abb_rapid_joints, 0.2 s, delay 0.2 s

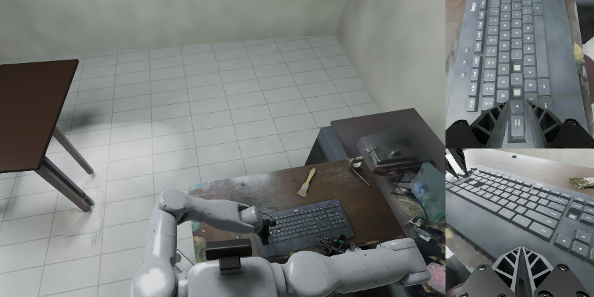R joints -12 -5 -72 -79 72 -51 21, 214 -423 22, 61 50 -61, 63 -78 0, 0. L joints 16 -89 27 -89 -87 37 14, 266 -192 35, 5 -42 -91, -99 -12 0, 21. Camera -94 11 1266, 57 -3 -82, -8 -100 -3
T_ROB_R: MoveAbsJ [-11.9,-4.5,-71.8,-78.6,71.5,-51.3,20.9], vmax, fine, tool0;
T_ROB_R: g_MoveTo 0.0;
T_ROB_L: MoveAbsJ [16.1,-89.0,27.4,-89.1,-87.0,36.5,14.1], vmax, fine, tool0;
T_ROB_L: g_MoveTo 21.0;

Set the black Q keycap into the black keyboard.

T_ROB_R: MoveAbsJ [-11.5,-4.0,-71.8,-78.8,71.0,-50.4,20.9], vmax, fine, tool0;
T_ROB_L: MoveAbsJ [15.8,-86.0,25.2,-94.1,-91.7,37.8,20.7], vmax, fine, tool0;
T_ROB_L: g_MoveTo 20.6;
